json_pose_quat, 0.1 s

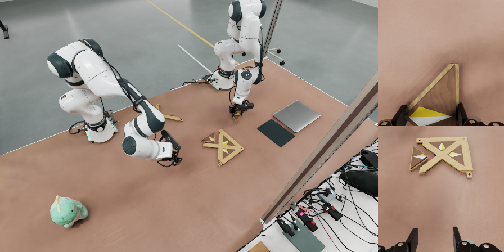R 522 -238 191, -7 61 -79, 99 10 -1, 48. L 333 377 13, 1 0 -100, -33 -95 0, 65. Camera 1061 -512 1104, -56 36 -75, 53 85 1
{"right": {"position": [0.522, -0.238, 0.191], "rotation": [0.245, -0.635, -0.700, -0.216], "gripper": 0.048}, "left": {"position": [0.333, 0.377, 0.013], "rotation": [0.002, -0.986, 0.165, -0.003], "gripper": 0.065}}

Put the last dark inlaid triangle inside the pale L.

{"right": {"rotation": [0.245, -0.635, -0.700, -0.217]}, "left": {"position": [0.334, 0.374, 0.074], "rotation": [0.001, -0.986, 0.165, -0.002], "gripper": 0.025}}
